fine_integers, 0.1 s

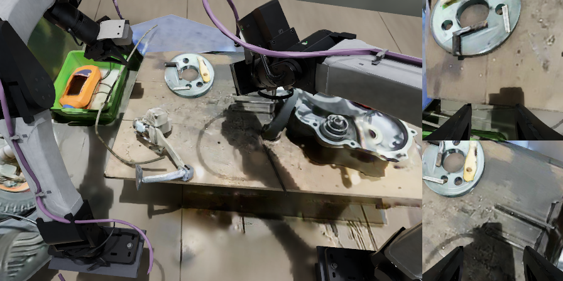R 381 -20 182, 61 26 -75, 39 -92 0, 48. L 468 318 151, 18 -48 -86, -98 -3 -19, 34. Camera -31 10 618, 47 8 -88, 9 -99 -4
38055,-1978,18199,-27616,-5658,-10394,4846,46787,31757,15114,19947,-20222,7143,3435

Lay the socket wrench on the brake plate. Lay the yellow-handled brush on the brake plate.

done
